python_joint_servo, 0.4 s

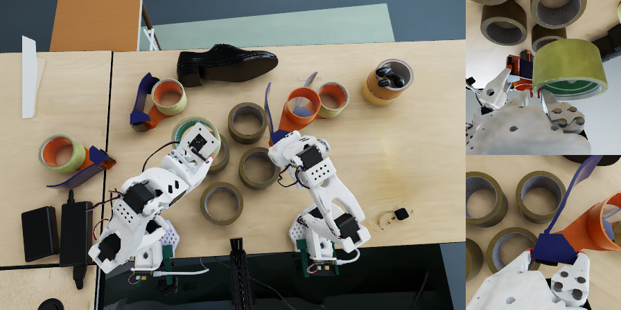R joints -32 -28 8 83 -82, 180 -105 129, 39 15 -91, 54 -84 10, 52. L joints 44 -38 -4 80 89, 145 54 212, 55 -56 -62, 75 66 6, 6. Camera 6 14 696, 26 -3 -96, -5 -100 2
right.servo_j([-0.559, -0.497, 0.139, 1.443, -1.428])
right.gripper.move(0.052)
left.servo_j([0.761, -0.663, -0.076, 1.393, 1.555])
left.gripper.move(0.006)

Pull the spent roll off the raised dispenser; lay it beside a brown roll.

right.servo_j([-0.257, -0.428, 0.094, 1.428, -1.465])
right.gripper.move(0.012)
left.servo_j([0.680, -0.686, 0.034, 1.329, 1.566])
left.gripper.move(0.000)
